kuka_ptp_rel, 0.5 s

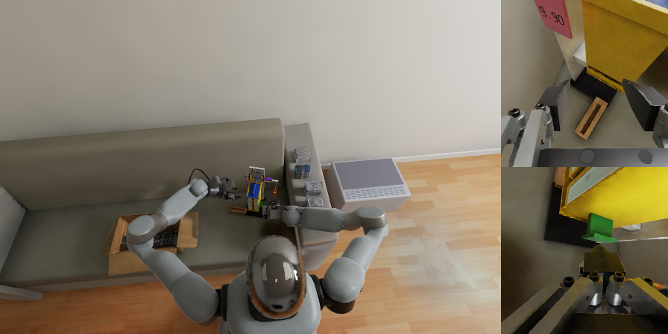R joints 4 47 -76 98 27 -33 2, 536 -66 157, 57 33 -75, 81 -12 57, 0. L joints -20 -47 79 -76 -60 9 34, 592 93 243, 23 -66 -72, -95 -30 -3, 58. Camera -102 50 1534, 56 -3 -83, -9 -100 -3

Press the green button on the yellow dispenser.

R: PTP_REL {A1 0.70, A2 5.14, A3 -1.35, A4 -5.45, A5 2.18, A6 0.54, A7 0.19}
L: PTP_REL {A1 6.54, A2 -24.57, A3 1.26, A4 41.15, A5 8.29, A6 -27.15, A7 34.75}
L: GRIP(97.8)
